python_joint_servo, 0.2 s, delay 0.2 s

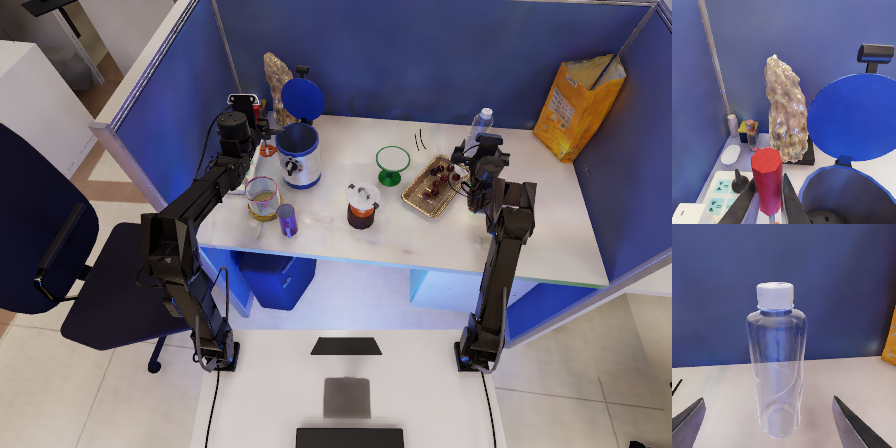R joints -12 135 78 57 1 1, 620 -421 107, 98 -19 -4, -19 -98 0, 88. L joints -6 100 79 12 -6 0, 560 236 272, 98 -6 -21, -6 -100 1, 17. Camera -172 12 916, 52 1 -85, 1 -100 -1
right.servo_j([-0.208, 2.364, 1.361, 1.001, 0.011, 0.021])
right.gripper.move(0.088)
left.servo_j([-0.111, 1.751, 1.387, 0.205, -0.105, 0.006])
left.gripper.move(0.017)

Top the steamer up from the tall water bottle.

right.servo_j([-0.214, 2.554, 1.704, 0.851, 0.006, 0.022])
left.servo_j([-0.117, 1.763, 1.364, 0.233, -0.114, 0.020])
left.gripper.move(0.001)
